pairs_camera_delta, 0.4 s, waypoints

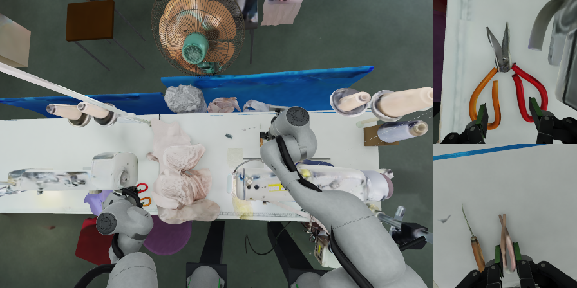R 272 -29 878, 6 17 98, 100 0 -6, 20. L -395 274 908, -11 5 99, -28 -96 1, 63. Camera 912, -9 -6 -99

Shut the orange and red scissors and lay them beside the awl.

R: position x=+0 y=+0 z=+0 grip=-20 | L: position x=+2 y=-1 z=+22 rotation rx=+0.1 ry=+0.0 rz=-0.1 grip=+1
